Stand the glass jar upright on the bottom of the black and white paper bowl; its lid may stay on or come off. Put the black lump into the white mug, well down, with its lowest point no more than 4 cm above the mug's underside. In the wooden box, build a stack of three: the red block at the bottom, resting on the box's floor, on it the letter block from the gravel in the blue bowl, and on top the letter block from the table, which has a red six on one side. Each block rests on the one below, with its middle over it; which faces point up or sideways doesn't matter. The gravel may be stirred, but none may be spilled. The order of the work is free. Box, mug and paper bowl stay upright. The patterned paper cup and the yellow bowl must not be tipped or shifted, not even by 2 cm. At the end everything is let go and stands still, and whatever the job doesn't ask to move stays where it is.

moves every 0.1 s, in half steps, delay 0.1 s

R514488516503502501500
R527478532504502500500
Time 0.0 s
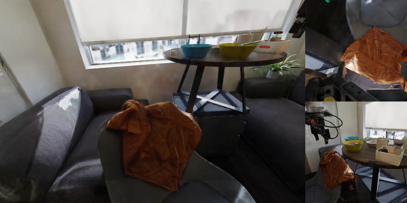C528 R616511371478597496422480440085e661434256

R544472555509504500500
R560468572511504500500
R569472583511504500500
R571478587511504500500
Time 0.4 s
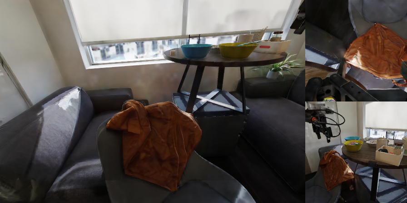C528 R621507376476597500421480442085e661434257

R572482588512502497500
R571484591512502497500
R571486591512502497500
R571486591512502497500
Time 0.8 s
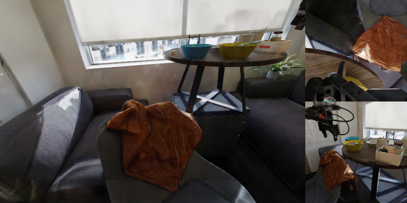C528 R630505387475597505420482443085e659432263

R570486589512502497500
R570484589512502497500
R568484590513502499500
R565484592512502501500
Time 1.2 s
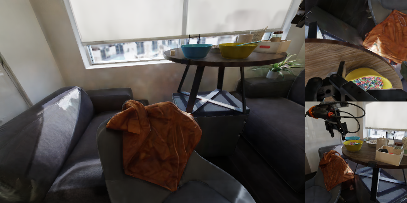C528 R640504397476597511418486444085e657430269

R562486591512502501500
R563486593512502501500
R561486593511502500500
R561486593513502499500
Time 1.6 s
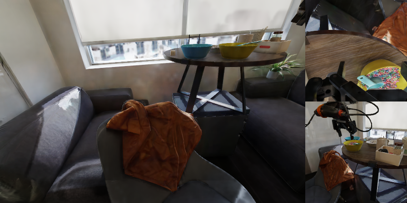C528 R649502408476596516417488446085e655429277

R562486595513502499500
R562486595513502499500
R564486594513504499500
R564486596513504499500
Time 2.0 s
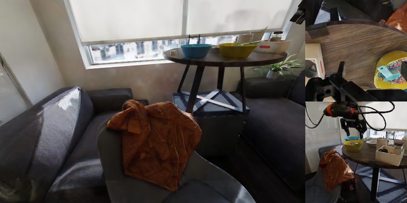C528 R658501419475594522416490447085e652428286

R566488595513502499500
R566488595512502497500
R568490595512502497500
R568490595511502495500
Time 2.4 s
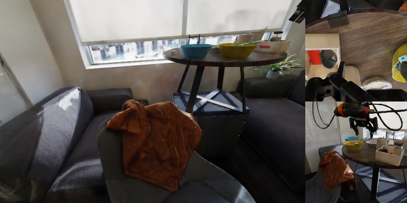C528 R667500431474592528414492449085e647430298

R570492594511502495500
R573492590509502496500
R572494588509502496500
R571494587507500497500
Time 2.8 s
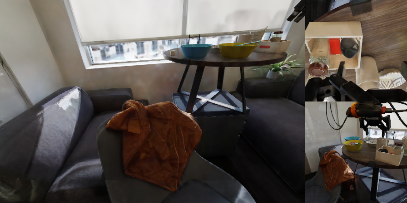C528 R675499442475590535413495451085e643432309

R570494585507500497500
R564494581507500497500
R548496564505498496500
R538498557504498498500
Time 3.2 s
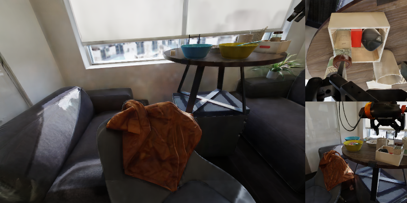C528 R685499452477589539411497454085e641437321

R532496552504498498500
R530494548
R528494542504496500500
R522494534
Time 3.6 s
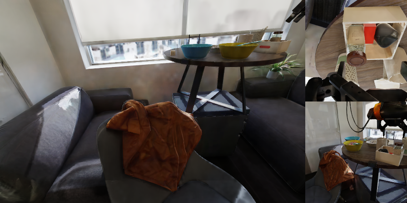C528 R690499458478588541411499455085e642442328

R517496528
R515498524503496501500
R512498523
R512498523504496500500
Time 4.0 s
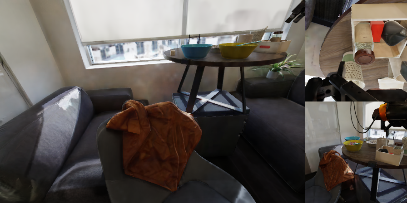C528 R692500462478588542411499455085e643444331

R512498523
R509498520
R507496516
R504494514
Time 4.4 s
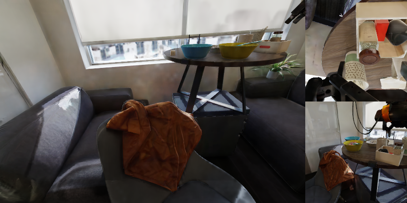C528 R694501463478588543410500455085e644446333

R502492510
R501492508
R501492508
R501494506
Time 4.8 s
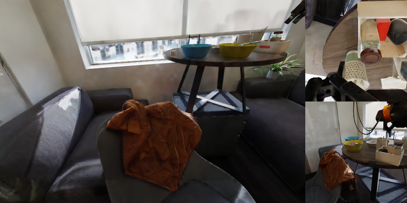C528 R694501464478588543411500455085e644447333

R502496504
hold
hold
hold
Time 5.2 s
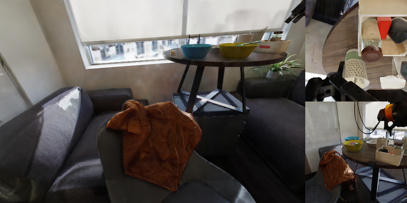C528 R694500465477587543411500454085e645447334

hold
hold
hold
R493520503500502500479
R486540508500500500479
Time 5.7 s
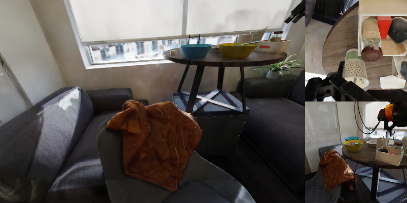C528 R694500465477587543412500453084e645447334

R483558512500500500482
R484564514502500499491
R490560513
R495542509
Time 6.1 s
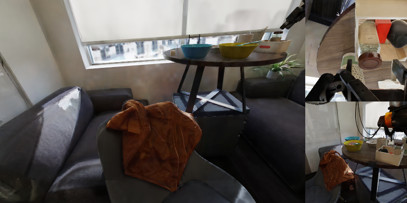C528 R692507466476588541412498452064e644449336

R498532505
R498524505
R498522505
R498524505
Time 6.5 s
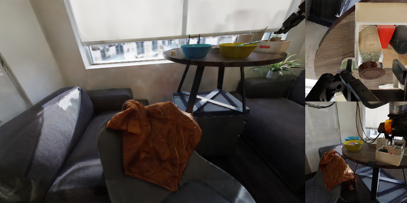C528 R691512467475588541412498452064e644450337

R500520504
R500520504
R500520504
R500522504
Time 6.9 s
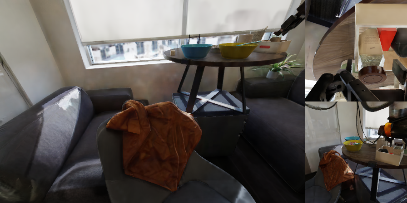C528 R690514468475588541412498452064e644450338

R502518504
R501512502
R503506501
R503504501
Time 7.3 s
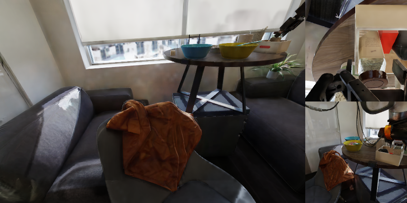C528 R690516468475588541412498452064e643451338

R503504501
R503504501
hold
R497500497
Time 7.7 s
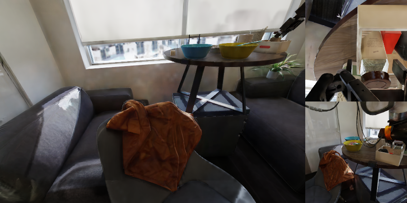C528 R691517469477587543412500453064e643451338

R494498496
R495494493
R497492493
R499492494
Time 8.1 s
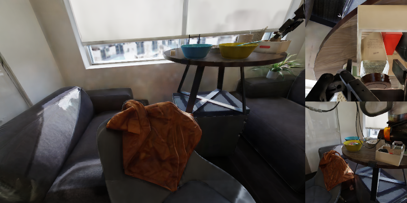C528 R691517469477587543412500453064e643451338

R500496496
hold
hold
hold
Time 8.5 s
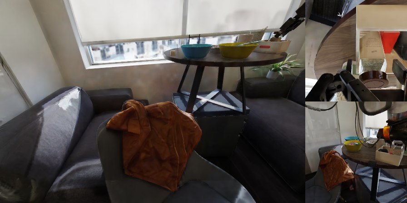C528 R691516468477587544412500453064e643450337

hold
hold
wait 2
R503502501498500501460
R503500501498500501460
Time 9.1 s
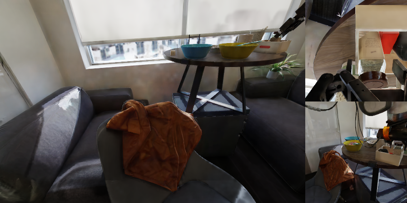C528 R690517468477587544412500453062e643450337

R503500501498500501460
R503500501498500501460
R503500501498500501460
R503500501498500501460
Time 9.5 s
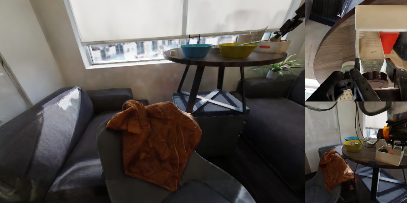C528 R690517468477587544412500453042e643450337

R500474500498500501460
R497448499498500501460
R493412499
R489382496
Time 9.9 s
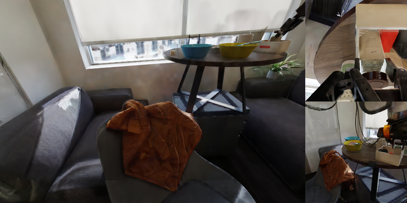C528 R690513469477587543412500452042e643449336

R474372496500506500490
R462376497500510500490
R442398502498512501490
R428420506498514501490
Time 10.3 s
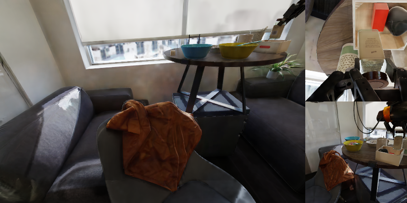C528 R687498469478587544411501454042e643447334

R417442510496514502490
R413454512498514501490
R414462514498514501490
R417464515500514500490
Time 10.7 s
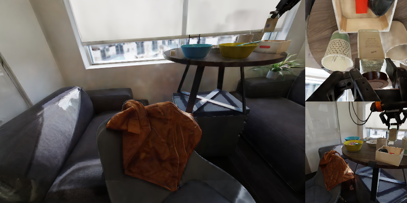C528 R675490471479587544409499458042e639445332

R419468519502516499490
R419470519504516498490
R417474519504516498490
R417476519504516498490
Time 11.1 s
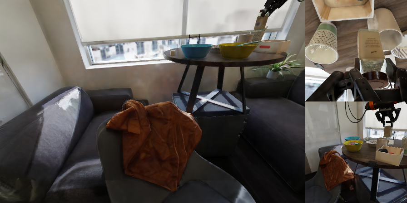C528 R662487474481588544407499462042e635444331

R416482517502516499490
R416484517502516499490
R417488519504516498490
R418490523504516498490
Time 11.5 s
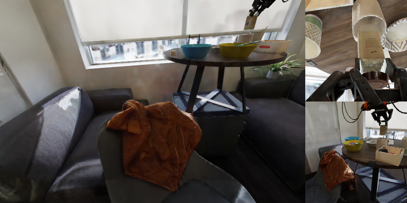C528 R648486477483588545406499467042e630444331

R419496525504516498490
R420502527504516498490
R420506531504516498490
R421510533505516498490
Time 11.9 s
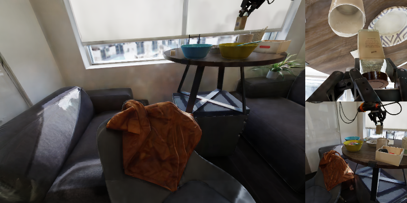C528 R634486479485588545404498472042e626445330

R420514536505516496490
R420516536505516496490
R421524535505516496490
R430526535505516496490
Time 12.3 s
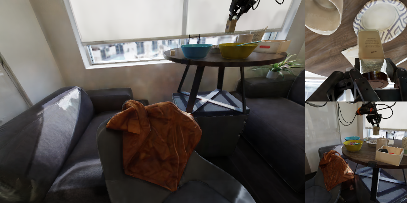C528 R621490481487588545403498477042e621447332

R450518531505512498490
R464520527505512498490
R475520522507510497490
R478520520505510498490
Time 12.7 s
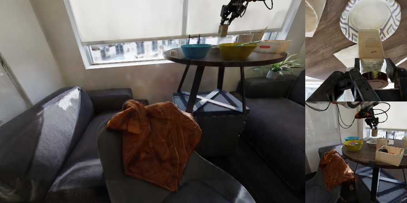C528 R613495484490588546402498481042e617450334

R479518516505508498490
R482512514505508498490
R488508512505508498490
R492508508505506498490
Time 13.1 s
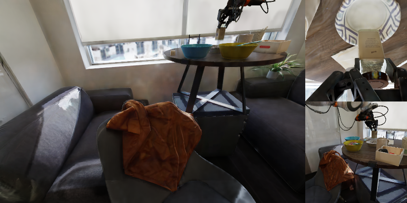C528 R610499485491588546401499483042e615452335

R494510507506506499490
R496512506506506499490
R495514504504506500490
R495510504504506500490
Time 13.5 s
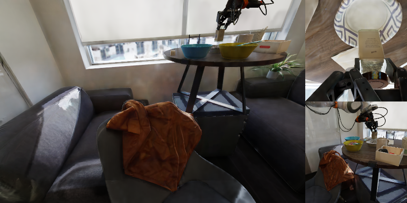C528 R610502486492588546401500484042e614452335

R493504503504504500490
R493498503504504500490
R493494503504504500490
R493494503506504499490
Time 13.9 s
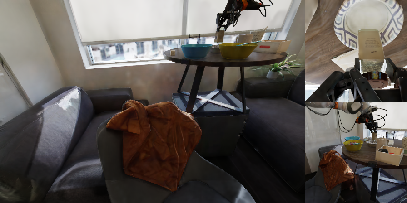C528 R610503486493588546401500484042e614453335

R493494505506504499490
R495496502
hold
R503496497
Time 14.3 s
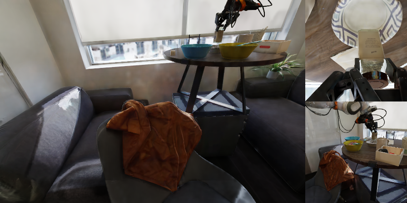C528 R609503487493587548401500486042e613453335

R507496495
R507496495
R503496497
R500496496
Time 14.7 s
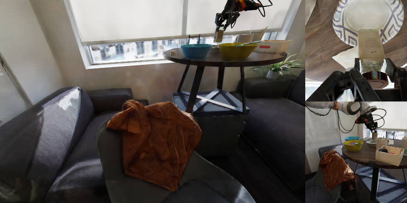C528 R609503487494587549401501486042e613453335

R498498496
R498498496
hold
hold
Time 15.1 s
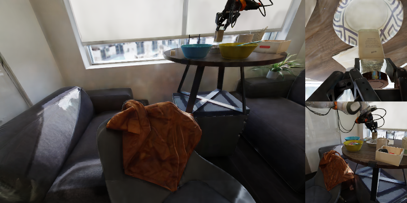C528 R609502487494587549401500486042e613452334

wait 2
R501524493
R501540488
R501546488
R500546491
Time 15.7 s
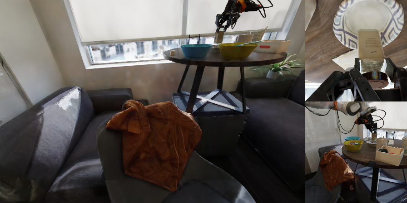C528 R610505486494587548401500487042e613452334

R499538494
R498532496
R497524499
R496520500
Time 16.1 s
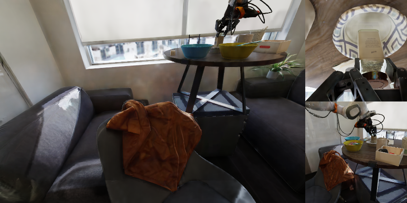C528 R610512484495588548401501488042e612452333

R496516502
R495516502502496504490
R495516502502496504490
R493514505502494504490
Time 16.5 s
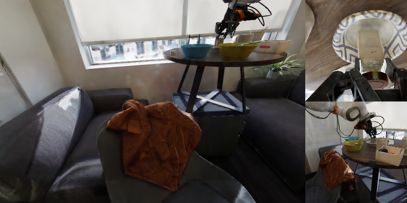C528 R610515484496588548401501488042e611452333

R493508505503494503490
R494504507503496503490
R496500506503496503490
R496500506502496504490
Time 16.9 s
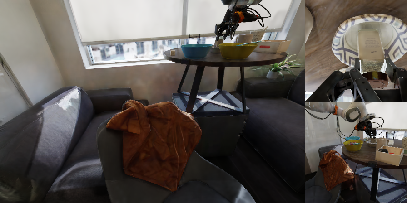C528 R610516484496588548401502488042e611452333

R494500507502496504490
R494500507502496504490
R496500506
R498498505
R500498504
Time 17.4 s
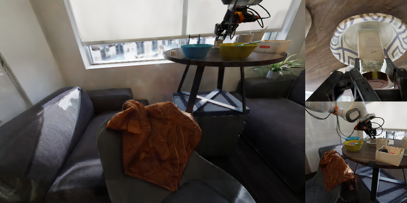C528 R610516484494588548401501487042e611452333

R500498504
hold
hold
hold
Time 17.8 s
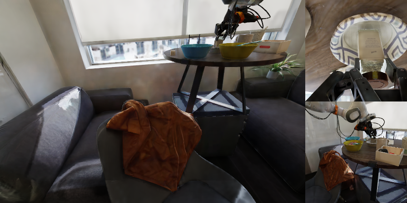C528 R610516484493587548401500486042e612452333

hold
hold
hold
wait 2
R501504502500500500520
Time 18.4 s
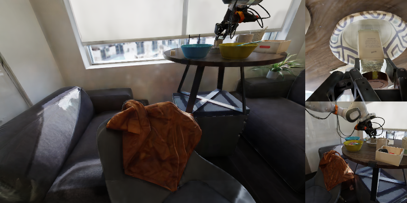C528 R610516484493587548401500486042e612452333

R500504500500500500520
R500502500500500500520
R500504500500500500514
R500506500500500500505
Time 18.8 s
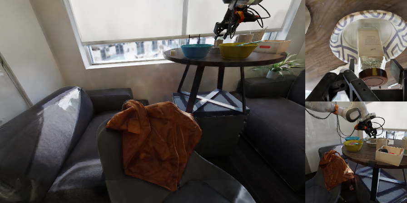C528 R609515485493587549401500486062e612452333

R502506499
R502506499
R502506499
R502506499
R500504500
hold
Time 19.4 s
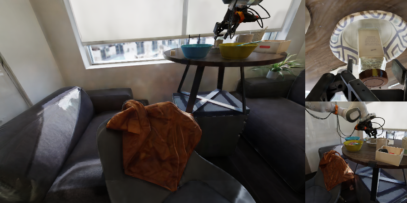C528 R610516485493587548401500486062e612452334

hold
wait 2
R501474488500500500507
R504448479500500500507
R511420465496508502505
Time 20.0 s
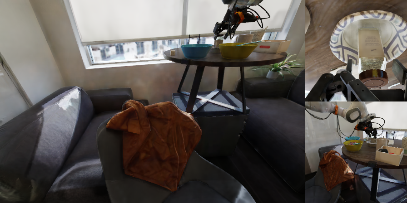C528 R610516485493587549401500486066e612452333

R520398452494518501500
R543410439486532504500
R561428436483542505500
R580456438480548509500
